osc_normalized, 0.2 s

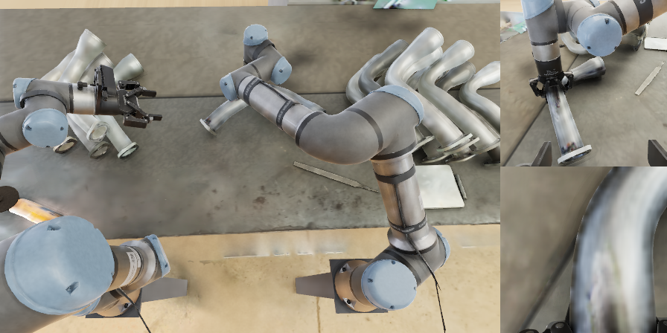R 716 -58 52, -1 0 -100, -81 -58 1, 58. L 495 230 301, 26 -82 -50, -95 -30 0, 87. Camera 1 -22 970, 40 -2 -91, -2 -100 2

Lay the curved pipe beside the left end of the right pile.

[-0.004, -0.100, 0.029, -0.005, -0.007, 0.166, 0.62, 0.000, 0.000, 0.000, 0.000, 0.000, 0.000, -1.00]
